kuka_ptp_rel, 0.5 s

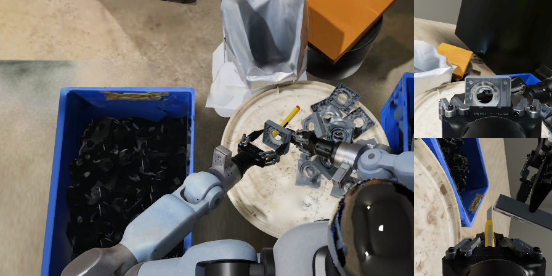R joints 1 45 -80 96 -25 -4 19, 469 42 176, 48 81 -33, 22 25 94, 16. L joints 59 -31 9 -118 -62 8 -1, 430 63 235, 63 -68 -37, -60 -73 31, 80. Camera -153 253 1718, 36 0 -93, 0 -100 0

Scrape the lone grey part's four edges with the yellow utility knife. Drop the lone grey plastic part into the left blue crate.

R: PTP_REL {A1 0.16, A2 -2.86, A3 -0.54, A4 2.56, A5 -0.92, A6 0.02, A7 0.36}
R: GRIP(0.0)
L: PTP_REL {A1 0.01, A2 0.05, A3 -0.02, A4 -0.07, A5 -0.05, A6 0.02, A7 -0.05}
L: GRIP(40.0)
